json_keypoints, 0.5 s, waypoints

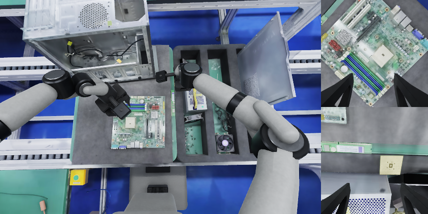R 539 -125 58, 0 0 -100, 100 5 0, 65. L 399 112 151, -30 -30 -91, -69 73 -1, 53. Base. Camera 260 -39 770, 23 1 -97, -1 -100 -1
{"right": {"points": [538.4, -125.7, 178.4, 496.2, -127.5, 58.2, 581.5, -123.2, 58.6]}, "left": {"points": [435.1, 147.1, 260.3, 374.4, 138.0, 151.0, 424.2, 85.1, 151.9]}, "base": [0.0, 0.0, 0.000]}

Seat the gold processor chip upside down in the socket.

{"right": {"points": [556.2, -124.6, 146.4, 512.0, -127.7, 26.9, 597.8, -123.3, 25.9]}, "left": {"points": [442.2, 159.9, 252.7, 368.4, 132.7, 154.8, 426.2, 86.4, 152.1]}, "base": [0.2, 0.0, 0.000]}
